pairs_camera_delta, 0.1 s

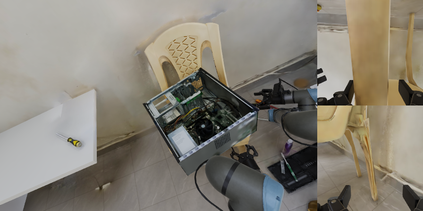R 611 -38 1149, -70 3 71, 43 -78 45, 88. L 489 242 1090, -17 -70 69, -89 42 21, 76. Camera 1349, -35 -61 -71

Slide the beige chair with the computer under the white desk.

R: position x=+0 y=+0 z=+0 | L: position x=-9 y=+4 z=-3 rotation rx=+0.1 ry=-0.4 rz=-1.0 grip=+1
